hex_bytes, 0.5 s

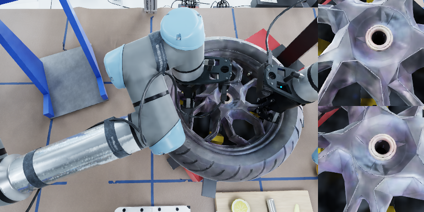R 303 590 204, -19 98 4, 25 1 97, 14. L 107 592 238, 20 98 -3, -13 -1 -99, 14. Camera 794, 1 94 33, 100 -1 0

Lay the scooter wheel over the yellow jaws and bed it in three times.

833831794800800800FF28027C978C800800800FFF
